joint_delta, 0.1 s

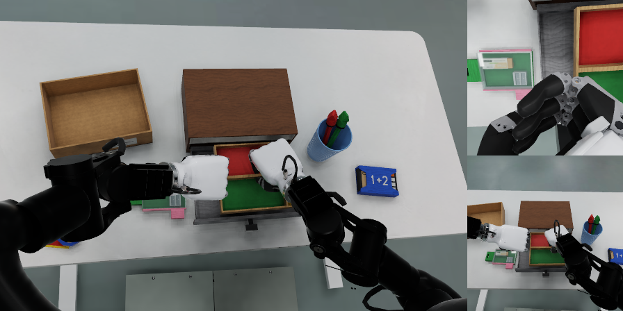R joints 32 5 43 91 -135 47 -44, 404 1 65, -1 39 -92, 97 23 9, 5, tips -44 128 181, -48 159 201, -49 123 148, -68 130 138, -87 137 128. L joints -88 39 30 -89 126 23 -16, 362 125 104, 0 1 -100, 2 -100 -1, 0, tips 37 122 188, 39 159 197, 43 125 148, 65 130 140, 85 134 133. Camera 136 203 911, 34 -17 -92, -4 -99 17

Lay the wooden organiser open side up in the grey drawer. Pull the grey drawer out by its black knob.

R487489490496491470514495t500499500i500501500 Lt500500500i500500500
